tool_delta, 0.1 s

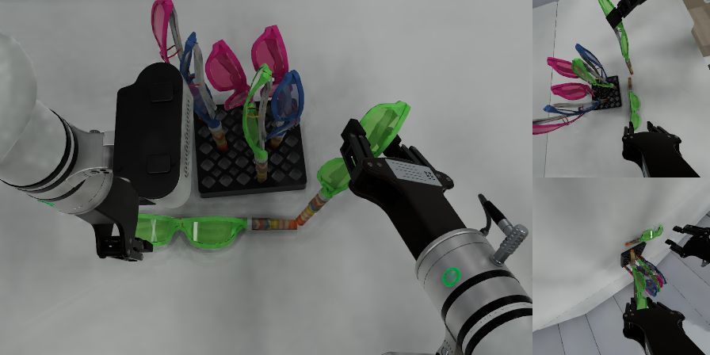R 89 631 329, -31 37 87, -85 -52 -9, 31. L -116 726 295, 21 97 15, -2 15 -99, 38. Camera 788, 0 91 42, 100 0 0

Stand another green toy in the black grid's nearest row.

R496514516481491475489 L500498500500500500501
